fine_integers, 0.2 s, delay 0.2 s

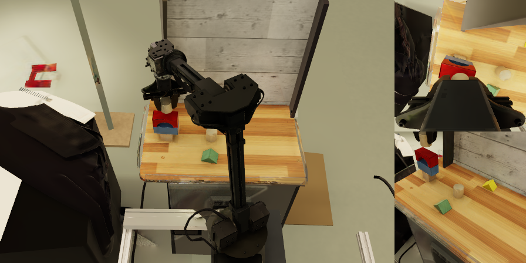R 297 160 129, 0 0 -100, 22 -98 0, 28. Camera -298 70 809, 60 2 -80, 2 -100 0
29746,15982,12922,31186,3465,0,2783

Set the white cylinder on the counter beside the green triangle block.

26957,15592,12455,30973,5190,197,0
